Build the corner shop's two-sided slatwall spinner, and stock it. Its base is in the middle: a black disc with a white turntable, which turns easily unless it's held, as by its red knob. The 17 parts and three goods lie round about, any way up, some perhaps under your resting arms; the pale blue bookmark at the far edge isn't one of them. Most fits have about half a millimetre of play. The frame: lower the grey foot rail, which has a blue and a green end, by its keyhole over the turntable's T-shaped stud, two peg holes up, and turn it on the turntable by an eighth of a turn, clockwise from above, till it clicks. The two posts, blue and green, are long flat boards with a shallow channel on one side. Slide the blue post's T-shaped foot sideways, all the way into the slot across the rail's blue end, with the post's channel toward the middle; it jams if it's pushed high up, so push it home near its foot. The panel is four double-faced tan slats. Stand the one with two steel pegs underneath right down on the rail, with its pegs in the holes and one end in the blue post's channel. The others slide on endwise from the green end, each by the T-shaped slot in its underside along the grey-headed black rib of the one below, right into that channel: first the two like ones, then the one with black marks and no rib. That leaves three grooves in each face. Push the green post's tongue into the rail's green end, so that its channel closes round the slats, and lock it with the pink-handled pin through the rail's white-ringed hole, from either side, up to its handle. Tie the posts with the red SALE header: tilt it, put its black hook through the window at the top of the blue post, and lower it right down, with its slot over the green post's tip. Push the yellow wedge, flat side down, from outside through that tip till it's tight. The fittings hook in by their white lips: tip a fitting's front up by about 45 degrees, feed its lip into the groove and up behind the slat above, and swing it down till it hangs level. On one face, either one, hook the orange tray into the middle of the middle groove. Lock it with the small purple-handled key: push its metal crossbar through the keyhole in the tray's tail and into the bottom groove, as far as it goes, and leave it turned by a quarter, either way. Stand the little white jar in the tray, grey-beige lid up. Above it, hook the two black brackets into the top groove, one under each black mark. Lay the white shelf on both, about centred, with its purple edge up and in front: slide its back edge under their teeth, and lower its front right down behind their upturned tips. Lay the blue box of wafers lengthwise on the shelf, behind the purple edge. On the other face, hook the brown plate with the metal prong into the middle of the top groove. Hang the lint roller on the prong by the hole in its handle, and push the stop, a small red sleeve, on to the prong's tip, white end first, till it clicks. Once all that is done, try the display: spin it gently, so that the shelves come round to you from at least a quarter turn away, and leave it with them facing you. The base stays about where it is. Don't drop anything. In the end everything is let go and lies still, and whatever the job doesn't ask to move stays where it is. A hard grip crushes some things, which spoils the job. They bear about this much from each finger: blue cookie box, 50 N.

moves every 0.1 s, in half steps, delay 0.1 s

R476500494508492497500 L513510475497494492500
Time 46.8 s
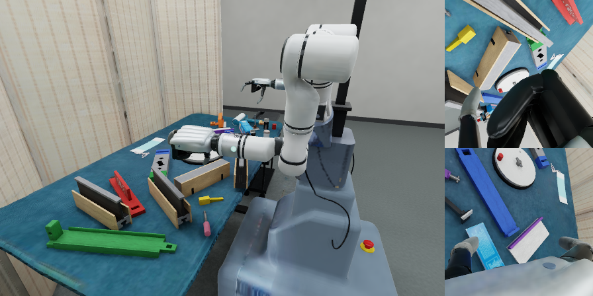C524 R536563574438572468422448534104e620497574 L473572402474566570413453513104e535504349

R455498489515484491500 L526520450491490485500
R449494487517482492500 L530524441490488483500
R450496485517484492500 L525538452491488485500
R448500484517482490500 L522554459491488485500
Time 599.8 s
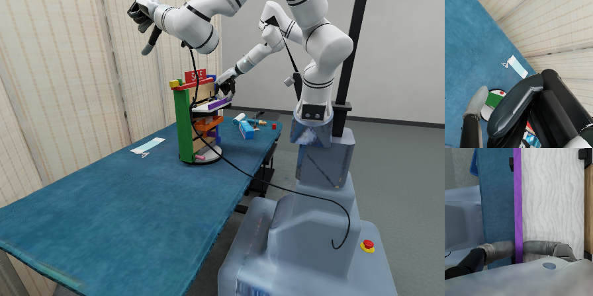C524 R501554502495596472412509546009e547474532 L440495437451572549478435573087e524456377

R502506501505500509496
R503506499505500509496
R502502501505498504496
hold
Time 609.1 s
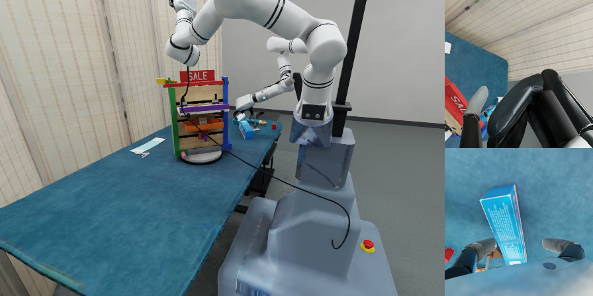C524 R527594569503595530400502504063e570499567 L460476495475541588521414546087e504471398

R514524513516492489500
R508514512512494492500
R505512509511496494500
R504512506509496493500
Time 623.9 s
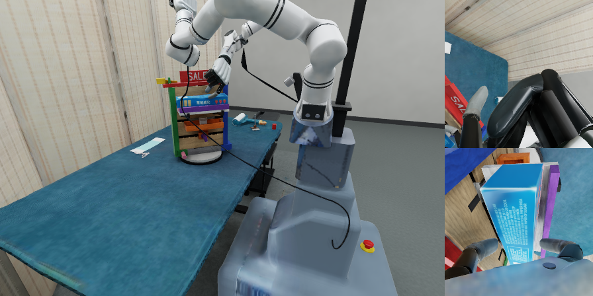C524 R485541486447585503522517404056e556465538 L460476495475541588521414546087e505471397

R533440505481508498500
R534432508473510497500
R532434522467514495505
R530432526464516498505
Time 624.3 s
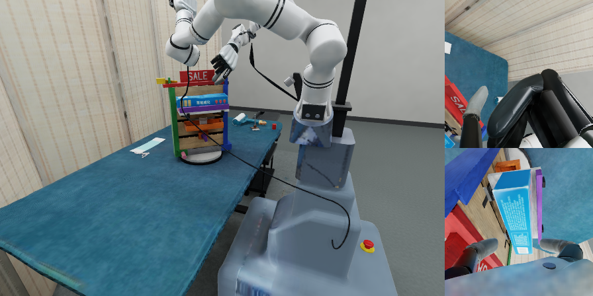C524 R492529488448585494516503401056e564458544 L460476495475541588521414546088e505471397

R527436533464516498510
R526438535464516498509
R522444540464516498511
R520450545462514497510
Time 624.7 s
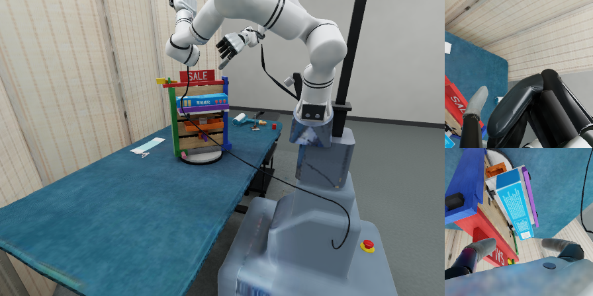C524 R497516495448583478505477403062e573458551 L460476495475541588521414546088e505471397

R515456552463514499513
R511458555463514499510
R507470560462514501514
R503480564462512501512
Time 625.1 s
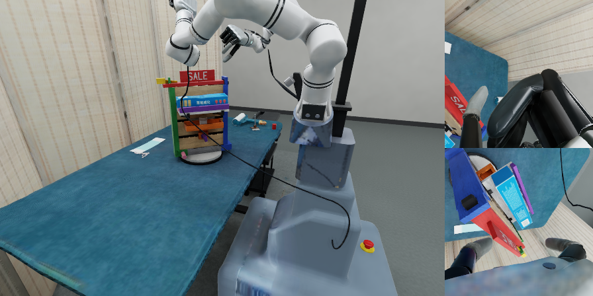C524 R500507505446575462495452412074e577462558 L460476495475541588521414546088e505471397

R494514560466508503513
R483536554471506507510
R486540538479504504506
R485544520486502503500
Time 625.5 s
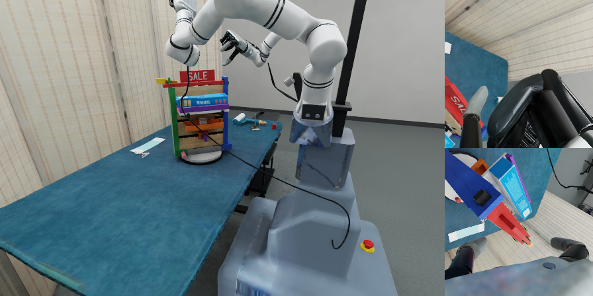C524 R499510517442564450492434425085e574476565 L460476495475541588521414546088e505471397

R481558505489500504500
R480568500492498503500
R481562494495498502500
R482560490497498503500
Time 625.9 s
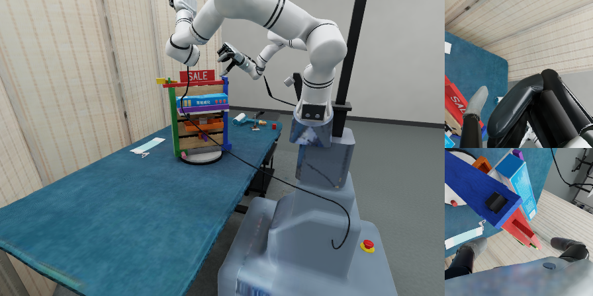C524 R495522518441560445494429430085e569491566 L460476495475541588521414546088e505471397

R495546481
R508534471
R514518473
R514508478
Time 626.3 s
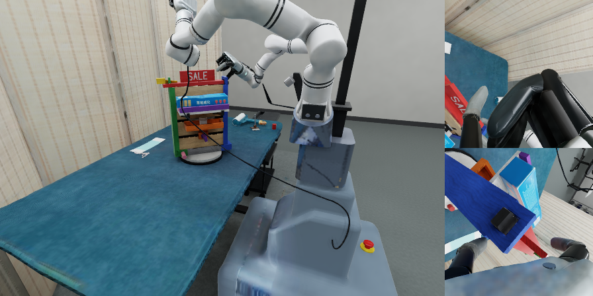C524 R494530514440558444495428430085e567499565 L460476495475541588521414546088e505471397

R514502478
R516502474
R517502466
R517500461
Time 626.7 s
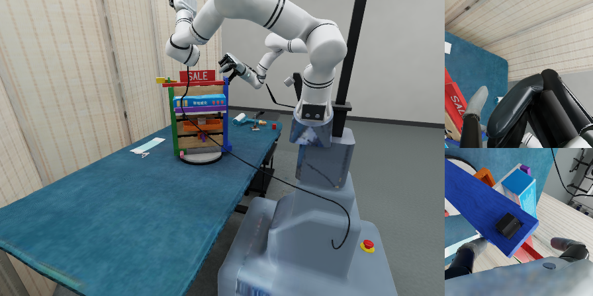C524 R497531509440558445495428430085e567497565 L460476495475541588521414546088e505471397

R515500450
R515500441
R510500437
R503500438
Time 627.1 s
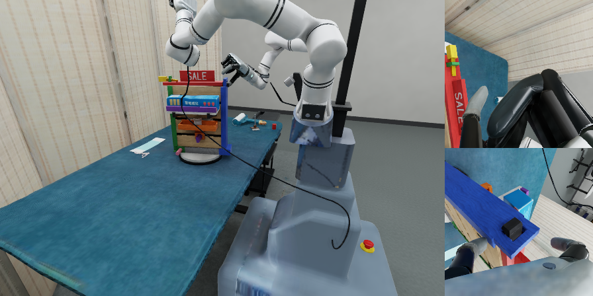C524 R500531499440558445495429430085e566495564 L460476495475541588521414546088e505471397

R494498439
R490500437
R484500441e480514485
R479500443
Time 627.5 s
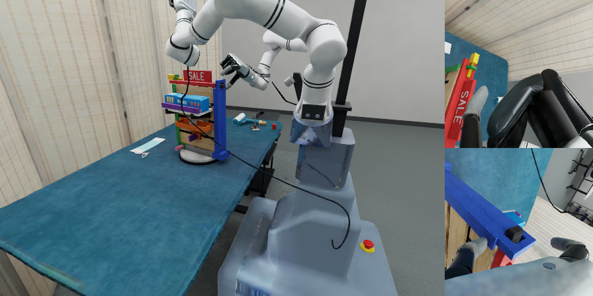C524 R499531486441558445495429430086e562495561 L460476495475541588521414546088e505471397

R474498450
R472498453
R469500461
R468500464
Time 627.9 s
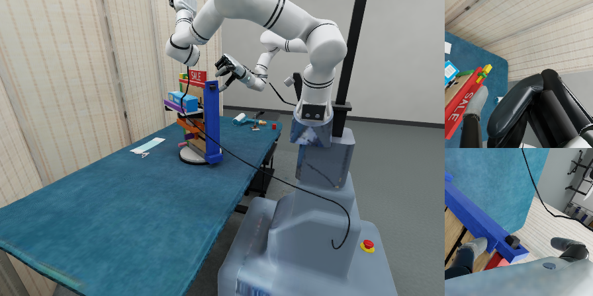C524 R493531477441558444495428430086e558497557 L460476495475541588521414546088e505471397

R467500471
R470500474
R480500485
R483500488
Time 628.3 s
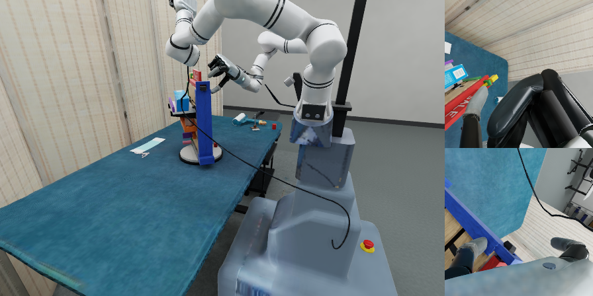C524 R488531471441558444495428430086e554499553 L460476495475541588521414546088e505471397

R481500489
R481500488
R484500491
R486500492
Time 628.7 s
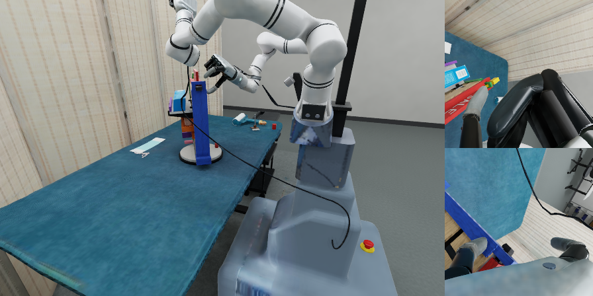C524 R484531469441558444495428430086e552499551 L460476495475541588521414546088e505471397

R485500494
R487498494
R489498495
R487500494
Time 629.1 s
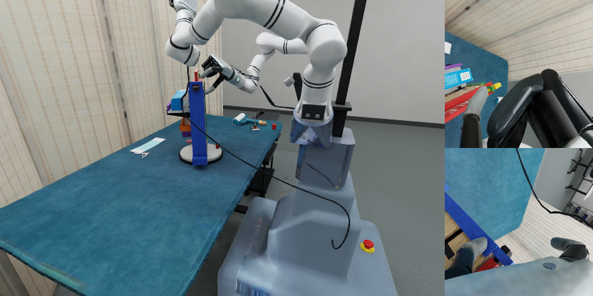C524 R482531468441558444495429430086e551500549 L460476495475541588521414546088e505471397

R491500496
hold
hold
hold
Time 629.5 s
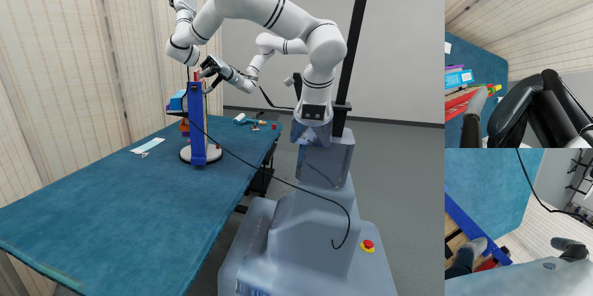C524 R481531468441558444495429430086e551500549 L460476495475541588521414546088e505471397

R518502510497504497500
R536504522495506491500
R538512538493514482500
R530516546490520474500
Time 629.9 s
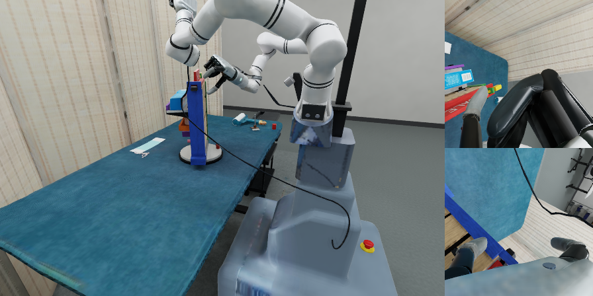C524 R485532470441559445490427432086e553499552 L460476495475541588521414546088e505471397

R530520548490522467500
R528520551492522468500
R530520557492522468500
R529520560492524468500
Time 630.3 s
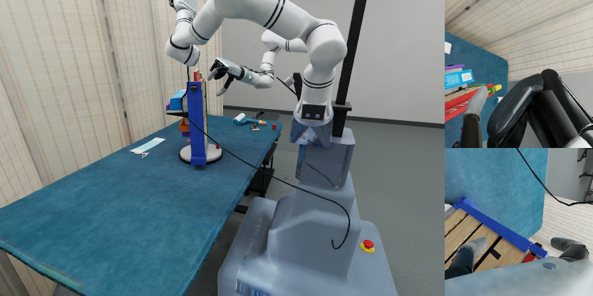C524 R491535480447568449464428441086e561495560 L460476495475541588521414546088e505471397

R529520565494524469500
R529520565494522469500
R517512542497514481500
R517512542499512482494
